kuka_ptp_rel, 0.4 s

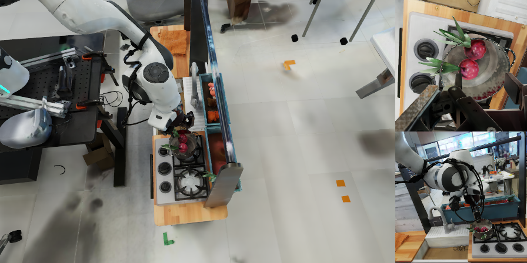R joints -3 57 -22 -86 30 145 38, 684 -264 264, 13 -4 -99, 96 24 11, 57. Camera 717 -680 1100, 4 44 -90, 100 -7 1

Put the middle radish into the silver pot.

PTP_REL {A1 5.16, A2 -14.73, A3 -4.56, A4 -15.19, A5 -3.14, A6 0.37, A7 -0.03}
GRIP(90.6)
